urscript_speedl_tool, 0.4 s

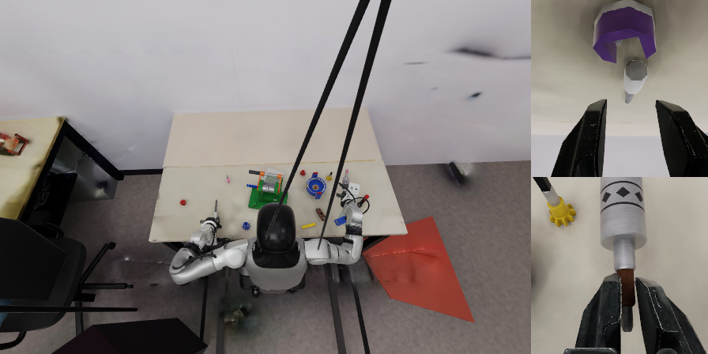R 372 1051 495, 12 65 75, 97 9 -24, 10. L -258 1076 380, -2 75 66, -100 1 -4, 31. Camera 1119, -1 87 49, 100 1 0

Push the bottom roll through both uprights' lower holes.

speedl(in_tool([0.095, -0.038, -0.028, 0.39, 0.30, -0.51]), a=5) # right
rq_move(255) # right
speedl(in_tool([0.003, 0.000, 0.000, 0.00, 0.00, 0.00]), a=5) # left
rq_move(162) # left
